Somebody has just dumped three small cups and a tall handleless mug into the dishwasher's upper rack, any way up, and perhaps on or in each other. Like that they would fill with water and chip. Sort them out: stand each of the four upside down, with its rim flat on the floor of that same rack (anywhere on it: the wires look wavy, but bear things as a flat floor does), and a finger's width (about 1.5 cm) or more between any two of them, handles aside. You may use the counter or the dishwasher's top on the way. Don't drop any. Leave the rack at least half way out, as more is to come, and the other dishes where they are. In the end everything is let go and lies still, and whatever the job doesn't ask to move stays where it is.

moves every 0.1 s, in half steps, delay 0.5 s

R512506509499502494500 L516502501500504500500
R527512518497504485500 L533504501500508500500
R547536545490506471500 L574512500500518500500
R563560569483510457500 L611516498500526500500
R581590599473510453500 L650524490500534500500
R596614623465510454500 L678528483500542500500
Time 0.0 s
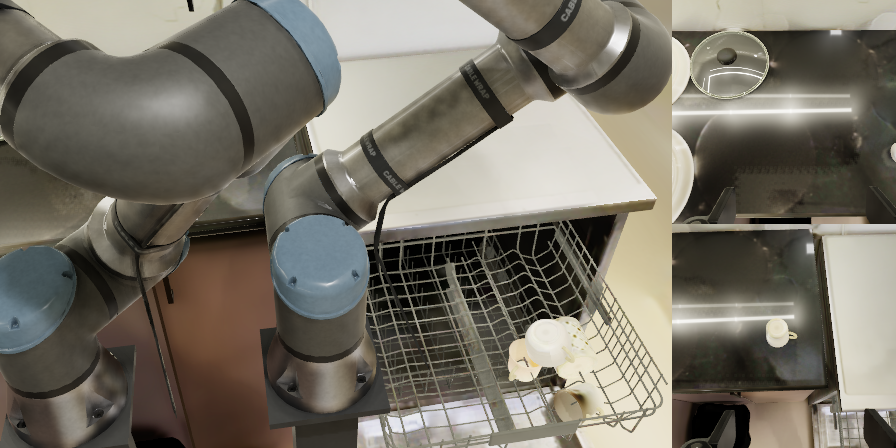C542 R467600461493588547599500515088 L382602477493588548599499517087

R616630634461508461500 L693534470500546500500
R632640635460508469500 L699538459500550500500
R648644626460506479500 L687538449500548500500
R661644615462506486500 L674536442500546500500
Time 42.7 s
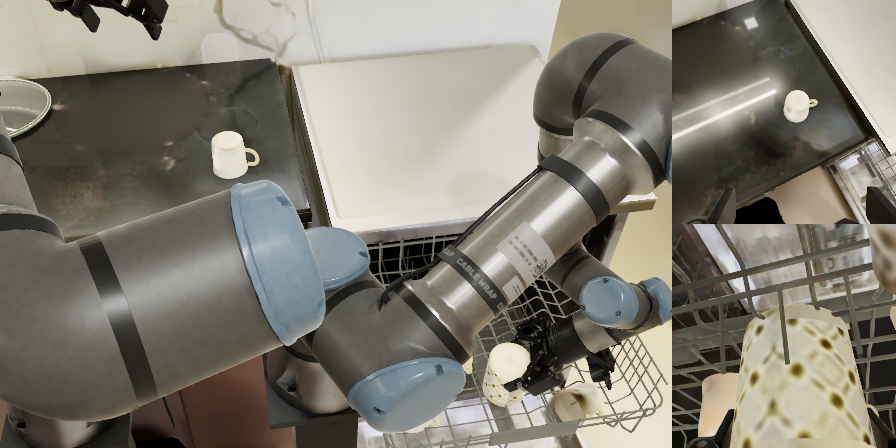C542 R579773448430571507489499401084 L433611466514588546596499472087

R511490498500500500505
R521478496500500500505
R542462493497506497505
R563446491495510495500
R590442481485530486500
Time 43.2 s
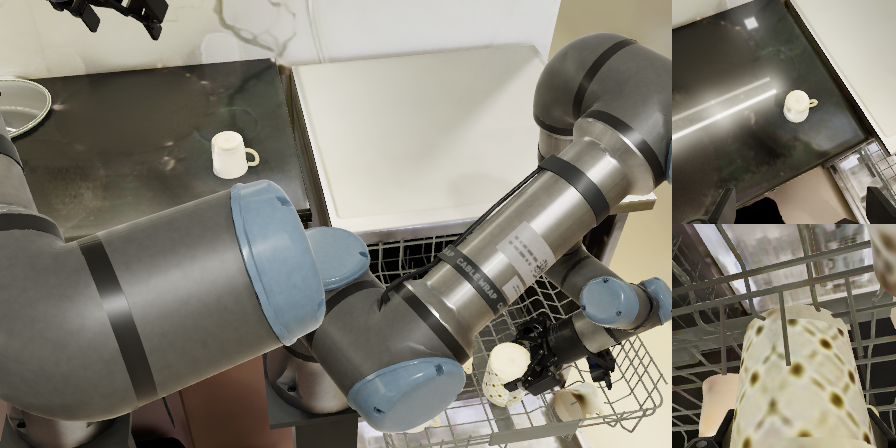C542 R579773448430571507489499401084 L433611466514588546596499472087

R609442470476548478500
R625448460468572470500
R637454452463588465500
R640464449463602465500
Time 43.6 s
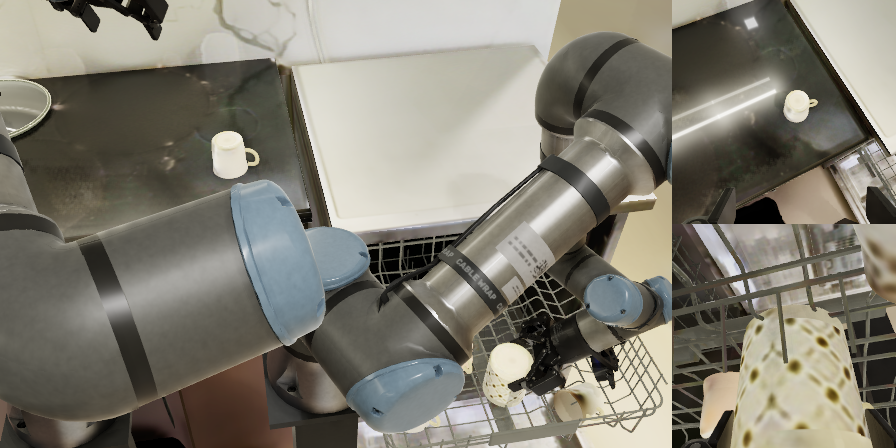C542 R582771447430571507489498401088 L433611466514588546596499472087

R641470447464610466500
R625486453472606469500
R611498459479600475500
R577514474486578481500
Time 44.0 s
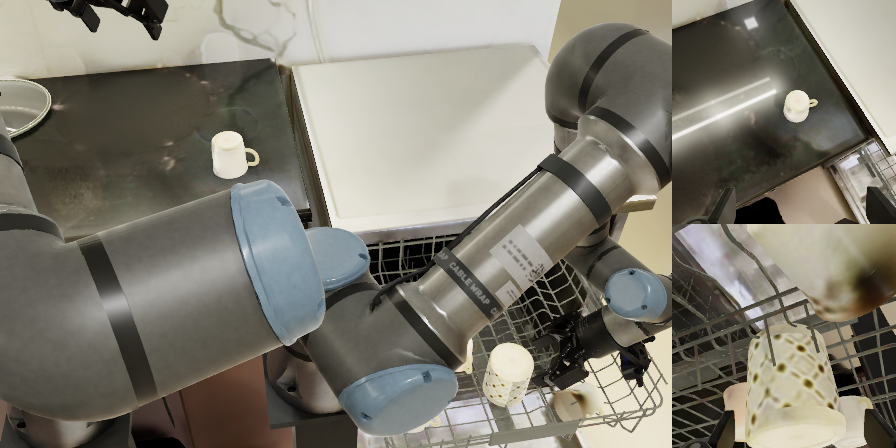C542 R595764444439578513467490406088 L433611466514588546596499472087

R550528486491558486500
R526526493495536493500
R511522496497520495500
R504512499498510498500
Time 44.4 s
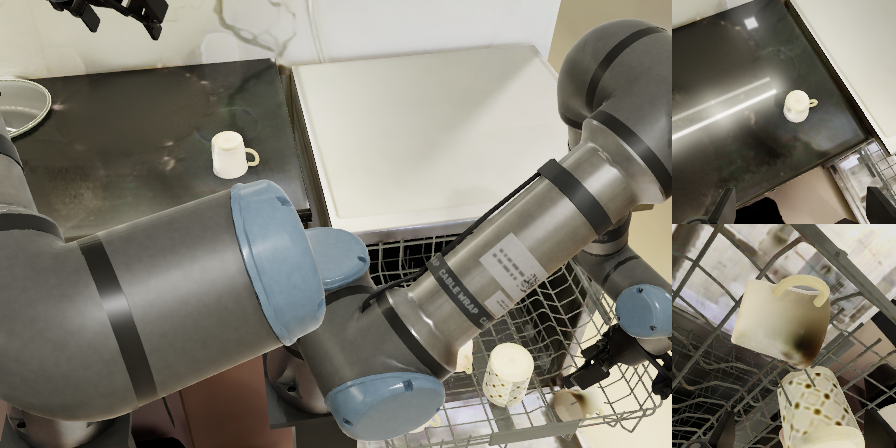C542 R610762438459588523429485431088 L433611466514588546596499472087

R502506498
hold
hold
hold
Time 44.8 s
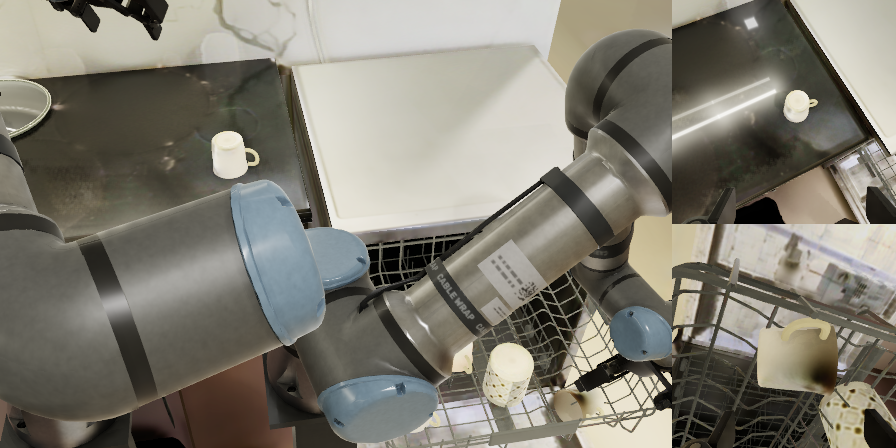C542 R617764436470591528415487450088 L433611466514588546596499472087

hold
R493514505502500500500
R486528509
R480548518503498503500
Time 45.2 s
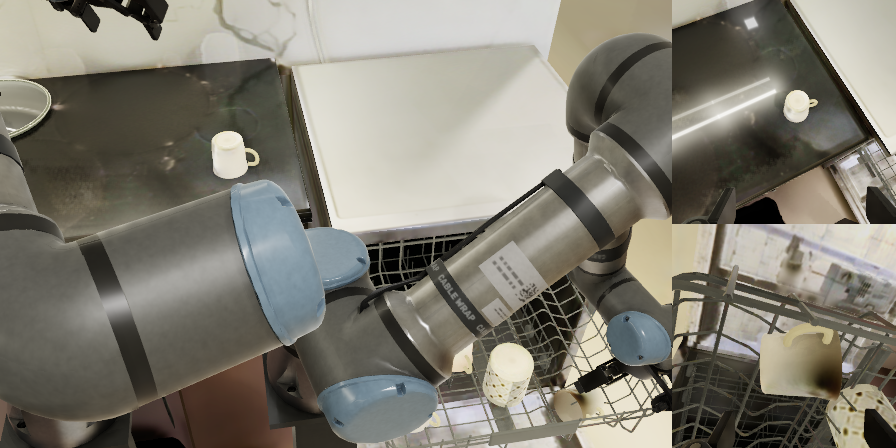C542 R617765436471591529414488451088 L433611466514588546596499472087

R475562523
R474566525
R476566525
R481556522
R484546519
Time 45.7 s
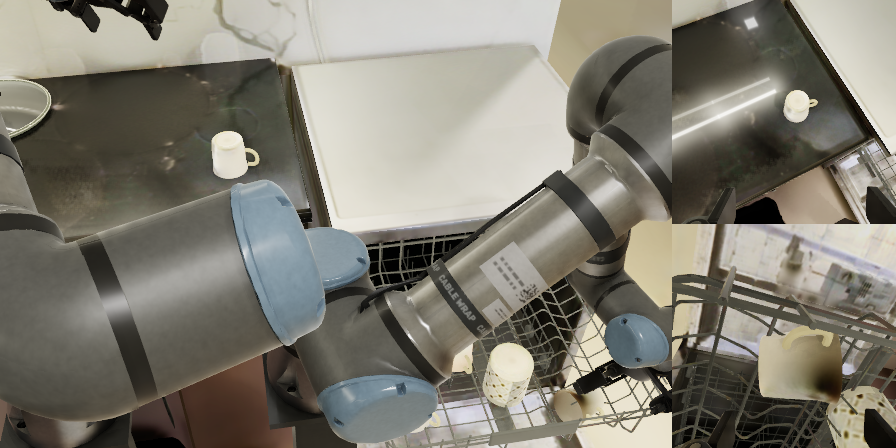C542 R616767437471591529413488451088 L433611466514588546596499472087

R491530514
R494518509
R499510506
R499504504
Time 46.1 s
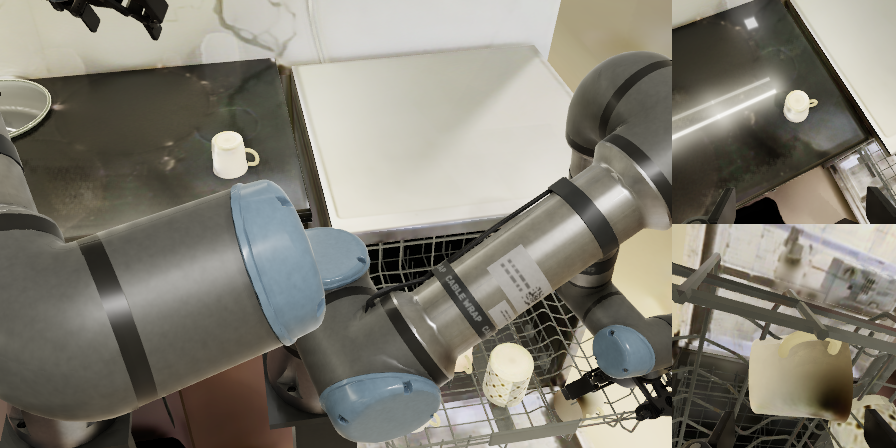C542 R613775439470591530414487451088 L433611466514588546596499472087

R501502504
hold
hold
hold
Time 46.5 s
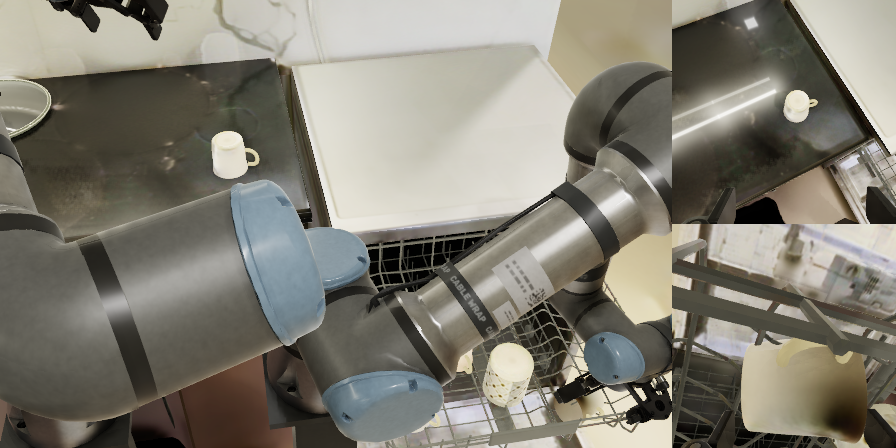C542 R611779440470591530414487451088 L433611466514588546596499472087

hold
hold
hold
hold
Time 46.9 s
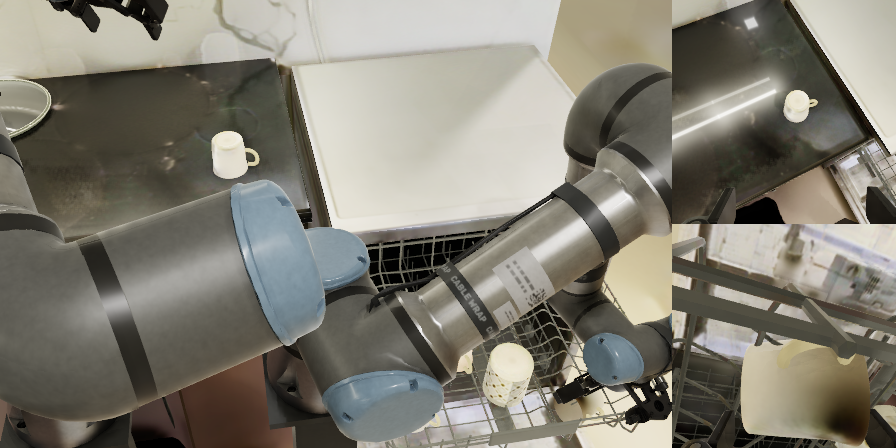C542 R611779441470591530414487451088 L433611466514588546596499472087

R498500498500500500460
R498498498500500500460
R498498498500500500460
hold
R500480500500500500460
R502462500500500500460
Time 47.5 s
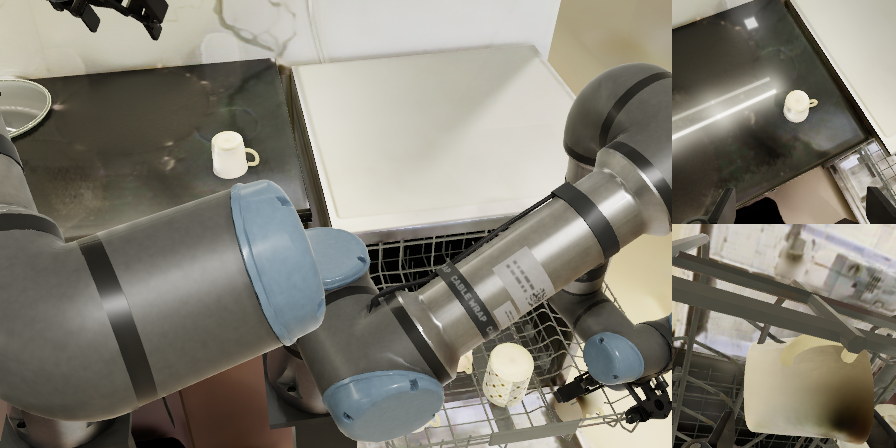C542 R612779441470591530414487450088 L433611466514588546596499472087

R502430500500500498460
R502406500498500498460
R501366504496496489490
R502336509494492482490
